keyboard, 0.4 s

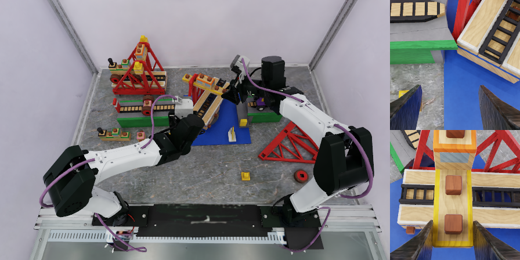R 94 638 520, -82 35 45, 48 1 88, 31. L -65 703 432, -1 40 92, 100 3 0, 46. Camera 850, -3 87 49, 100 3 0

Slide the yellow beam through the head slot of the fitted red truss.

R> x14 L> d26 r80 w39 k6 e11 z33
